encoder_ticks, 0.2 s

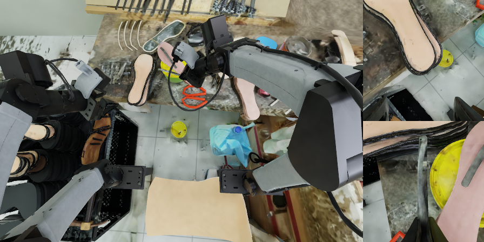R joints 23 103 68 -25 -31 -37, 358 4 112, 20 64 -74, 93 -35 -5, 8. L joints 20 64 48 -55 29 55, 245 239 156, 44 -36 -82, -65 -76 -2, 60. Camera 51 -19 586, 28 4 -96, 3 -100 -4
2305,3217,2822,1767,1694,1630,8,2270,2771,2599,1425,2382,2678,60

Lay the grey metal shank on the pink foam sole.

2346,3209,2803,1906,1876,1875,3,2327,2679,2568,1396,2252,2540,60
